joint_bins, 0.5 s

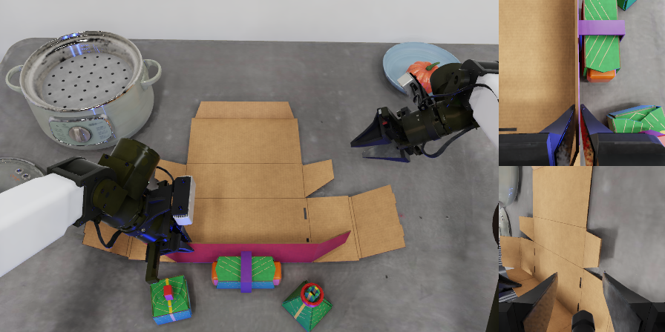R joints -6 127 110 -70 -50 -5, 452 -210 100, 7 76 -64, 6 -65 -76, 43. L joints -24 93 61 -44 26 64, 273 101 68, 0 -49 -87, -100 0 1, 2. Camera 1 9 689, 57 -1 -82, -1 -100 1

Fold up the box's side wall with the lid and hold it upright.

134 136 122 142 132 135 123 128 128 128 128 128 128 0
